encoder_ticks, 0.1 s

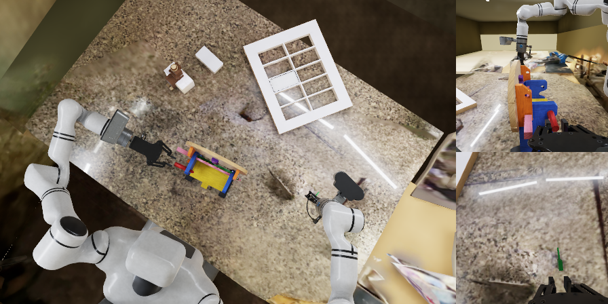R joints 59 50 -145 -70 -75 -72 216, 397 -337 68, 9 3 -100, -26 -96 -5, 19. L joints -17 -87 78 66 64 103 270, 281 146 139, 3 -95 -30, -100 -4 0, 23. Camera 292 -54 1163, 10 5 -99, 48 -88 1
2723,2617,395,1249,1197,1230,4507,19,1858,1057,2939,2804,2775,3219,5123,23

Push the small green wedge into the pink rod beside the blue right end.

2718,2612,390,1227,1176,1248,4501,19,1857,1056,2939,2804,2776,3219,5124,23
